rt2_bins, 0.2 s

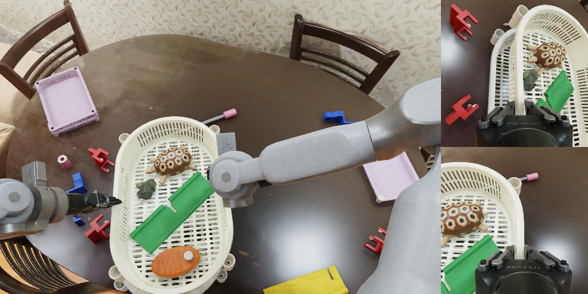R 486 -167 182, 48 -10 -87, -19 -98 0, 17. L 483 126 190, 23 -52 -82, -17 -85 49, 18. Camera 66 -25 1026, 50 -16 -85, -30 -95 0

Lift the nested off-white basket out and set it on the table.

0 133 105 129 128 127 131 255 128 106 129 128 128 134 255
